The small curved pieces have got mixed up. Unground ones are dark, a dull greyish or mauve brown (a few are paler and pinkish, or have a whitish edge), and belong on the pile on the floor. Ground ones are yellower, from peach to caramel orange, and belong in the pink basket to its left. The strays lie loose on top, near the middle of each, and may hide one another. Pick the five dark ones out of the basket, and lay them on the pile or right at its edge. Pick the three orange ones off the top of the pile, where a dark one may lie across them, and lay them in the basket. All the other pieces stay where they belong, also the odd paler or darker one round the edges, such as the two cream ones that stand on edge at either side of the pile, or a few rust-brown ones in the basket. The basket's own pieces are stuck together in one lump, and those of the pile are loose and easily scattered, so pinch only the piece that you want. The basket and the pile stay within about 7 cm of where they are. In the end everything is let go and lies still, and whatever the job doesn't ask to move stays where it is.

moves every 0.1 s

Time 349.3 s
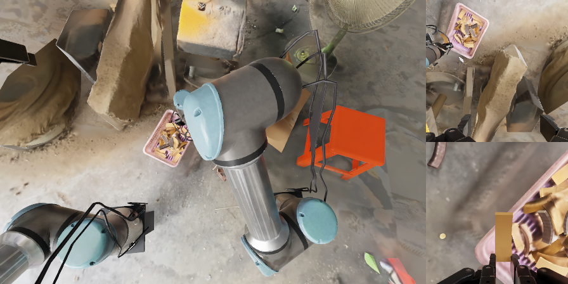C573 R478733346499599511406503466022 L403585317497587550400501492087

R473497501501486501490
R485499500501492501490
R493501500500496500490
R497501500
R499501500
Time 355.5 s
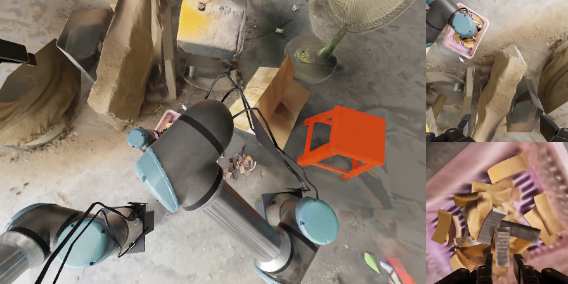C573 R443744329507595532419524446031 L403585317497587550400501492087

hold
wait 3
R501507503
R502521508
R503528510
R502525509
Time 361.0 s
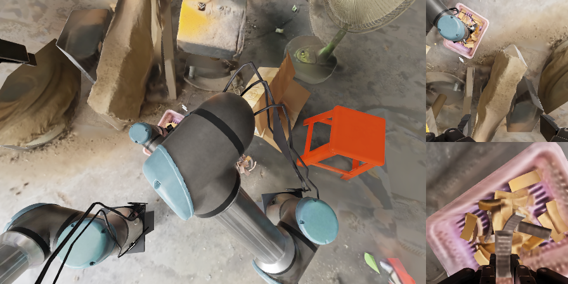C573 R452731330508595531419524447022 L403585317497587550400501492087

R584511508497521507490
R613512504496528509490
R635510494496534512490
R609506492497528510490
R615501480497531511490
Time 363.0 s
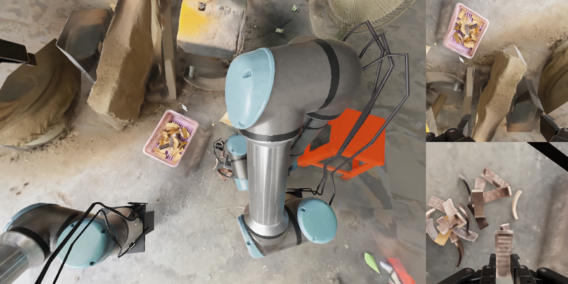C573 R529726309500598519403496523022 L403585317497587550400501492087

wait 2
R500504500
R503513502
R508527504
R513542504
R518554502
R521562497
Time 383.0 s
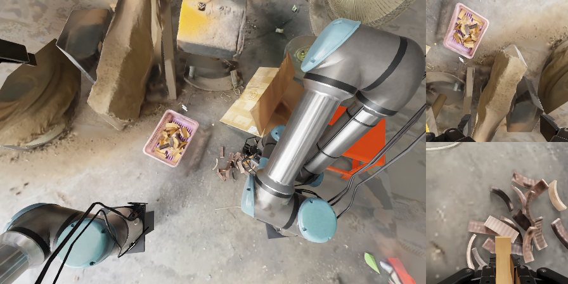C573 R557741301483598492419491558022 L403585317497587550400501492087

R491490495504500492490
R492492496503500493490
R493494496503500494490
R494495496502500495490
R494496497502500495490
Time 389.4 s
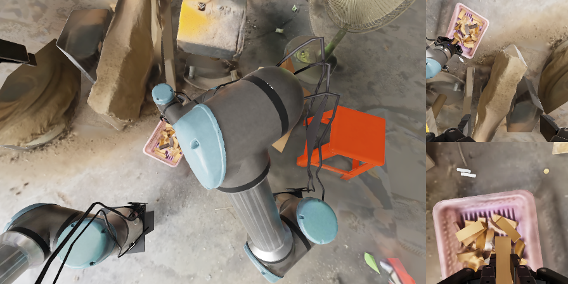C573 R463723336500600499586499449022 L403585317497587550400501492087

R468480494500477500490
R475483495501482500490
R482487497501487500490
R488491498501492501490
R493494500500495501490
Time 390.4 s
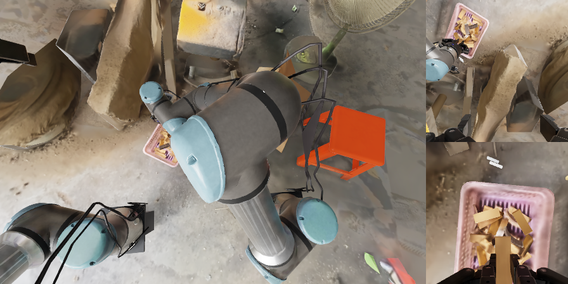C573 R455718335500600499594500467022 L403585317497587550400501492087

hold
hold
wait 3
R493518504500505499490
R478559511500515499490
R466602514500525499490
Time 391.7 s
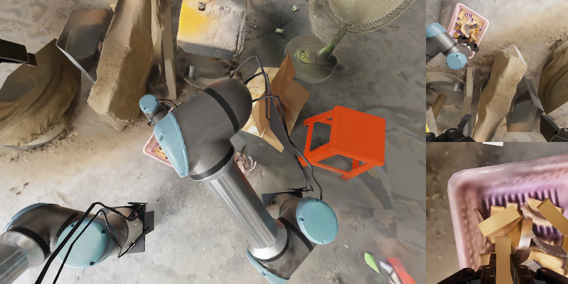C573 R445746339500600500583500444022 L403585317497587550400501492087

R497513499
R499507499
R499504499
R500503499
hold
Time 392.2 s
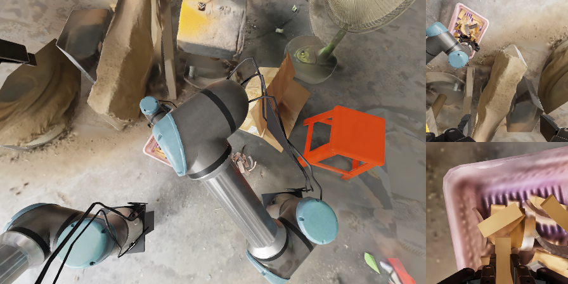C573 R445748339500600500582500443022 L403585317497587550400501492087

hold
hold
hold
hold
R500499500500500500514
R500499500500500500510
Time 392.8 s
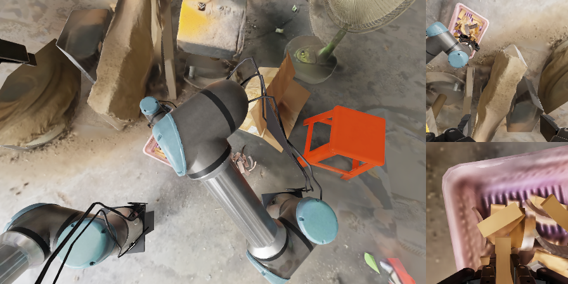C573 R445749339500600500582500443022 L403585317497587550400501492087

R500499500500500500510
R500498500500500500510
R500492500500500500510
R500486500
R500486500
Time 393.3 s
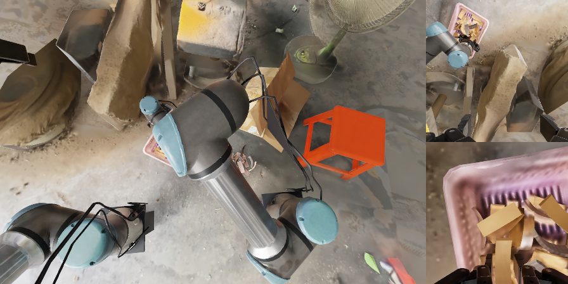C573 R445747338500600500582500443031 L403585317497587550400501492087

R500483500
R500481500
R500483500
R500487500
R500492500
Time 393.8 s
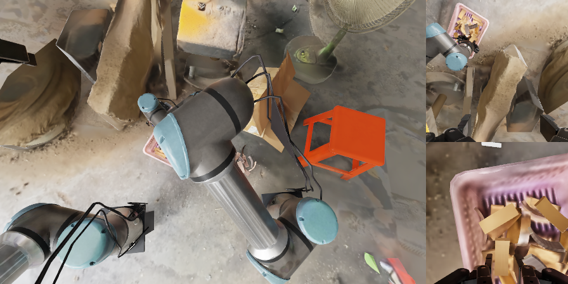C573 R445742338500600500582500443031 L403585317497587550400501492087

R500495501
R499498501
R499499501
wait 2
R501501500501498500500
R506502500501493500500
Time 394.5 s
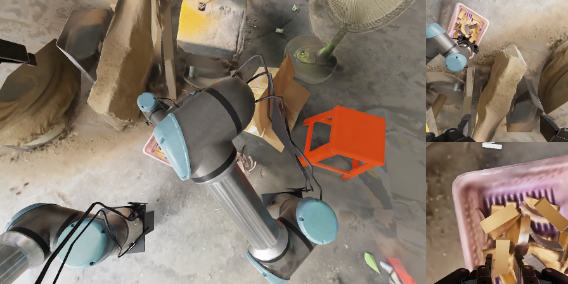C573 R445741339500600500583500444031 L403585317497587550400501492087

R513505500502486500500
R521507499503477499500
R527508499505470499500
R532509499505465499500
R534509498506462498500
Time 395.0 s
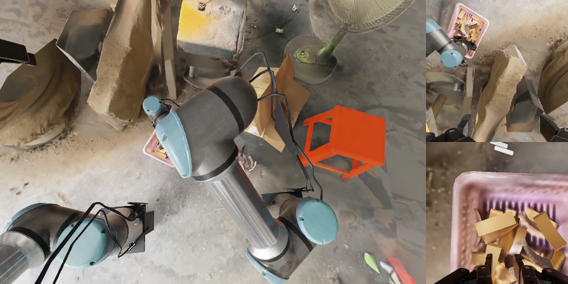C573 R451743338500600503594501465031 L403585317497587550400501492087

R534508497506463498500
R531506497505467498500
R524504497504474498500
R516503498502483498500
R510502499501490499500
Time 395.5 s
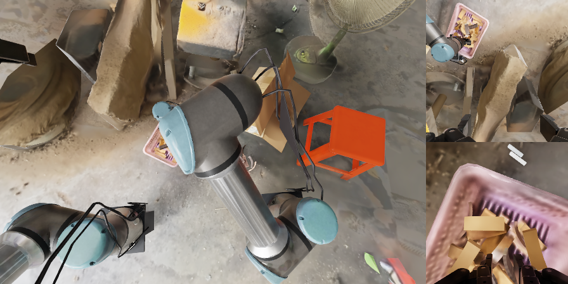C573 R459745338500600508600500496031 L403585317497587550400501492087

R506501499501495499500
R503501500
hold
hold
hold
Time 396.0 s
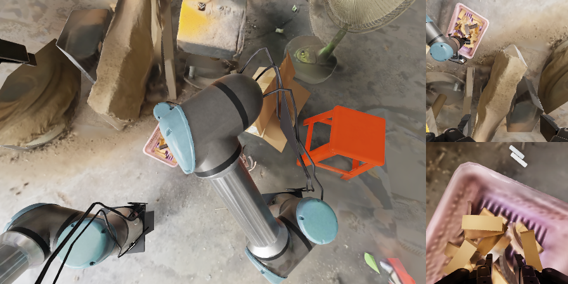C573 R460745338500600509600500499031 L403585317497587550400501492087

hold
hold
R500503500500500500488
R500506500500500500488
R500509500500500500488
R500510500
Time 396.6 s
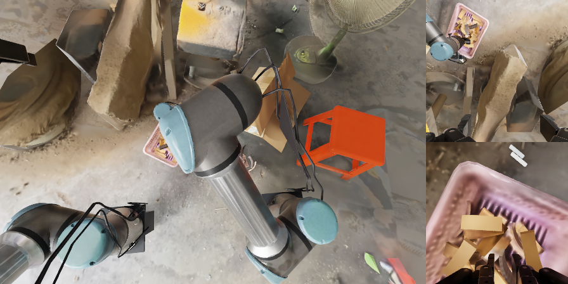C573 R460746338500600509600500499023 L403585317497587550400501492087

R500510500500500500493
R500509501
R500509501
R500508501
R500508501
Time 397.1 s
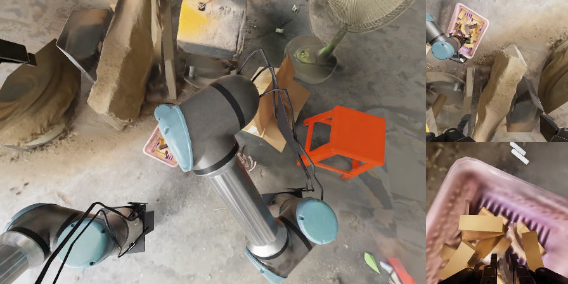C573 R460748338500600509600500499019 L403585317497587550400501492087

R500507501
R500506501
R500505501
R500505501
R500505500
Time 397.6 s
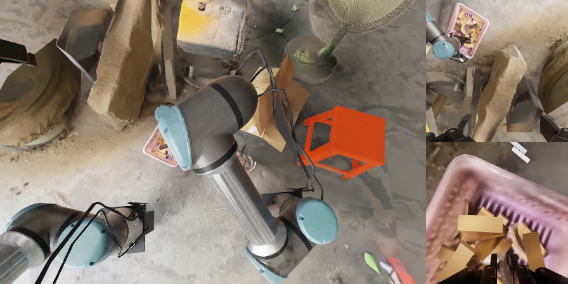C573 R460750338500600509600500499019 L403585317497587550400501492087

R500505500
R500505500
R500505501
R500505501
R500505501
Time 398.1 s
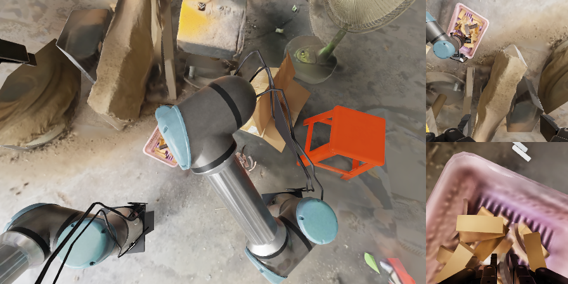C573 R460751338500600509600500499019 L403585317497587550400501492087

R500505501
R500505501
R500504501
R500503500
R500502500
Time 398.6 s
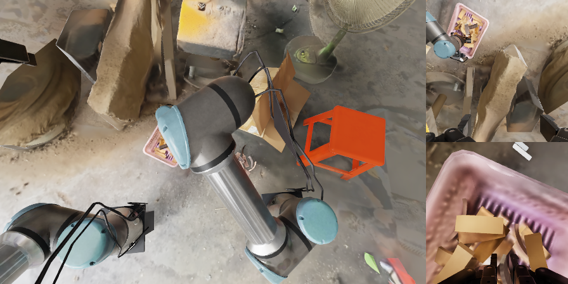C573 R460752338500600509600500499019 L403585317497587550400501492087

hold
hold
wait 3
R500500500499500500481
R500500500499500500481
R500499500499500500481
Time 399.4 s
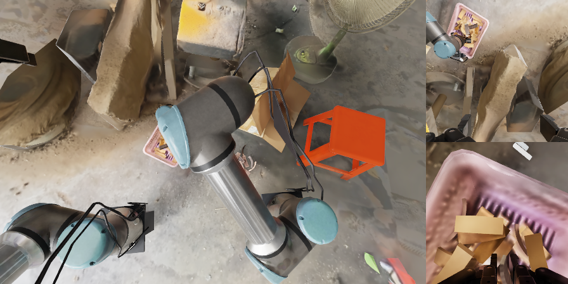C573 R460753338500600509600500499019 L403585317497587550400501492087

hold
R500499500500500500489
R500499500500500500494
R500493499500500500494
R500487499500500500494
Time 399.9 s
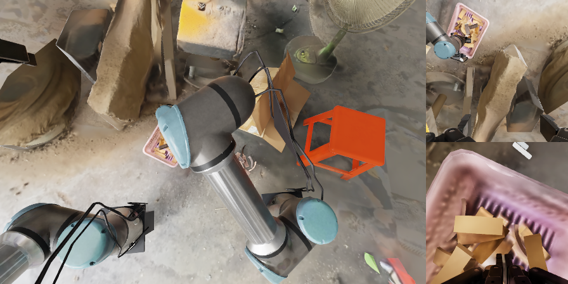C573 R460753338501600508600500499006 L403585317497587550400501492087

R500487500
R500483500
R500481499
R500484499
R501482499
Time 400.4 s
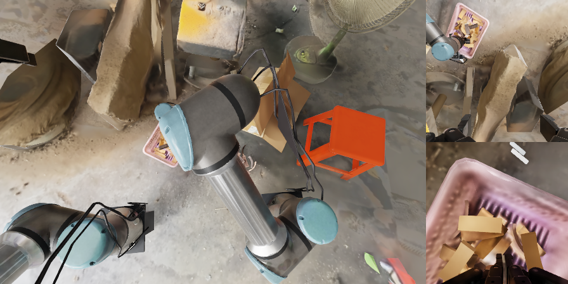C573 R460748338501600508600499499006 L403585317497587550400501492087

R502481498
R502483499
R503482498
R505481498
R505484498
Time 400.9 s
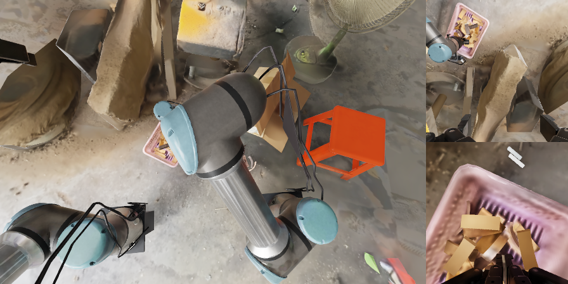C573 R461742337501600508600500499006 L403585317497587550400501492087

R506483498
R507482497
R506485498
R507483497
R508482497
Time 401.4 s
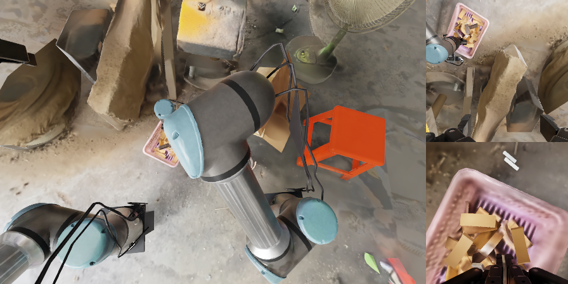C573 R462738337501600508600500499006 L403585317497587550400501492087

R507484498
R507483497
R508482497
R507485498
R505489498
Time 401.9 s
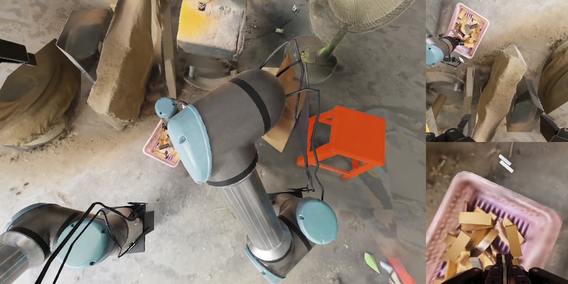C573 R465732335501600508600500499006 L403585317497587550400501492087

R503493499
R502496500
R501498500
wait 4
R507501501
R527505501500499500494
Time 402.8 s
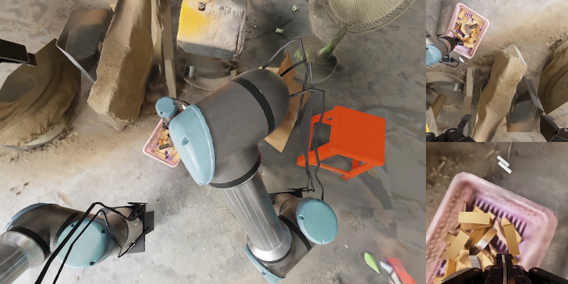C573 R466731335500600508600500499006 L403585317497587550400501492087

R557509499499497499494
R590512493498494499494
R619513483496492499494
R599510483497493499494
R610507470496492499494
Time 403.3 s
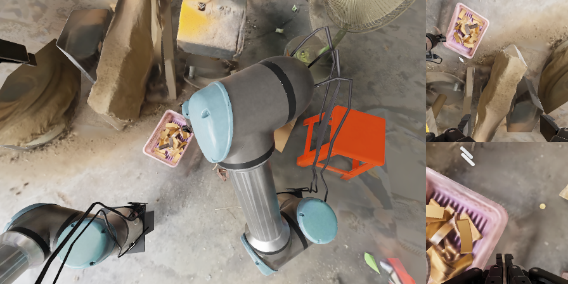C573 R489734334501600506600499504006 L403585317497587550400501492087

R615502456496491499494
R621497441496490500494
R595496449496492500494
R587491441496492501494
R574487439497492501494
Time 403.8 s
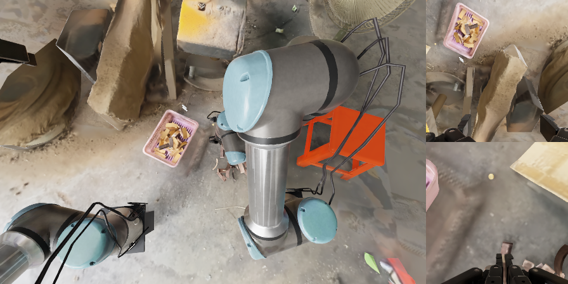C573 R521734320501600502599498513006 L403585317497587550400501492087

R564485440497492501494
R548486450498494501494
R531489465498496501494
R517493479
R508496489
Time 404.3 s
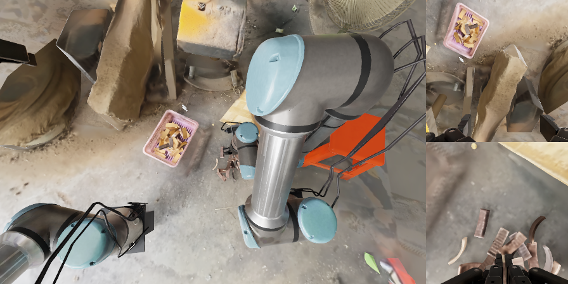C573 R537730306500600500598500520006 L403585317497587550400501492087

R504498494
R502499497
hold
hold
hold
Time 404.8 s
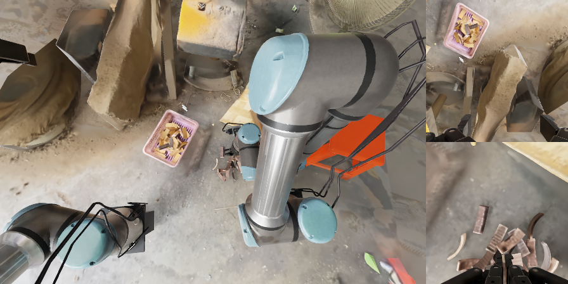C573 R538730304500600500598500520006 L403585317497587550400501492087

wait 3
R501506501
R506519501
R512536499
R517551495
R519556491
R517550489
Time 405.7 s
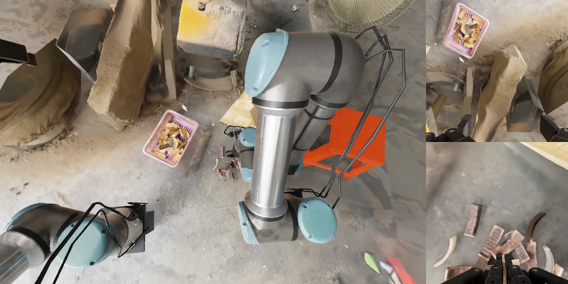C573 R541739304500600500598500520006 L403585317497587550400501492087

R513536490
R508522493
R505512496
R503506498
R502503499
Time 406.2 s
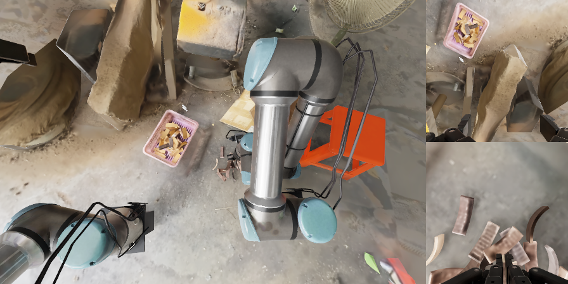C573 R544748302500600500598500520006 L403585317497587550400501492087

R501501499
hold
hold
hold
hold
R500499499500500500526
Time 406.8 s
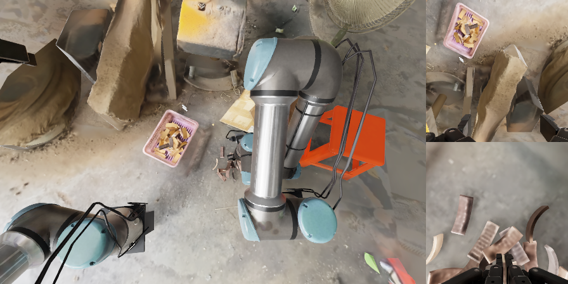C573 R544748302500600500598500520006 L403585317497587550400501492087

R500499499500500500526
R500499500500500500526
R500499501501500500526
R500494501501500500521
R500488501501500500505
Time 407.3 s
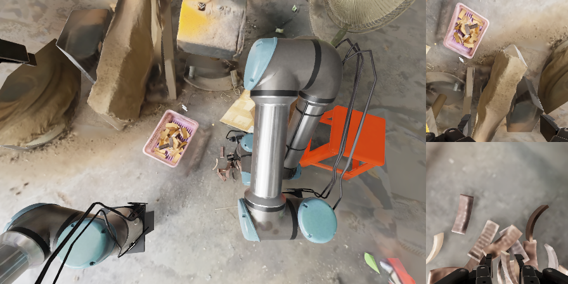C573 R544747302500600500598500520032 L403585317497587550400501492087

R499483501
R498479501
R498483500
R496482501
R495482501
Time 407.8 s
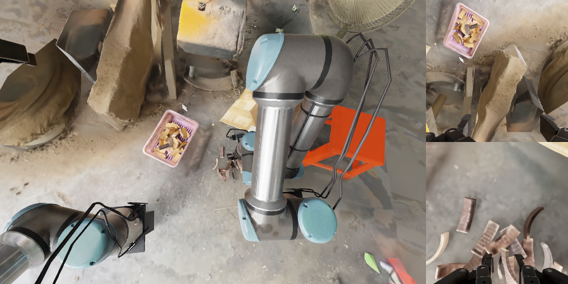C573 R543742302500600500598500520032 L403585317497587550400501492087

R496486501
R495484501
R494483501
R495486501
R496490501
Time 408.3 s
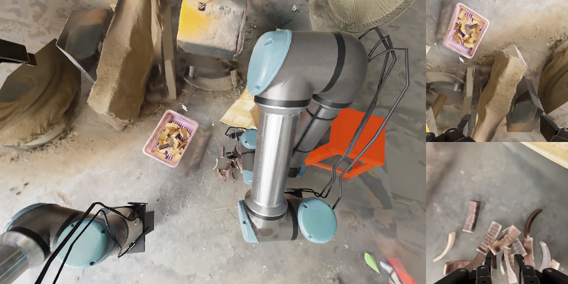C573 R542737303500600500598500520032 L403585317497587550400501492087

R498494500
R499497500
hold
hold
hold
